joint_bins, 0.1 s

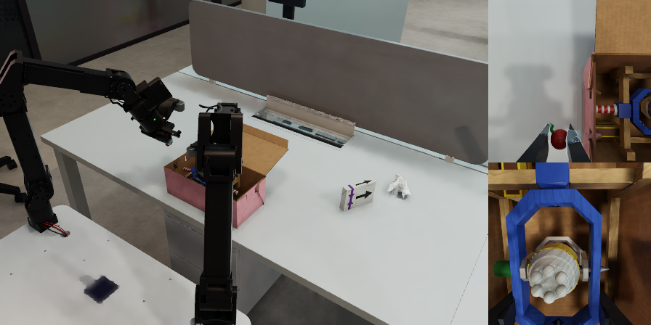R joints 33 123 101 -57 -13 -54, 357 -16 65, 1 29 -96, 100 -2 0, 60. L joints -30 89 69 -42 -15 -26, 346 154 146, 50 -1 -87, -1 -100 0, 15. Camera -411 -663 833, 67 48 -57, 58 -81 0

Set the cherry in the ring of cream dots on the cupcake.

128 128 126 130 128 128 140 128 128 128 128 128 128 26
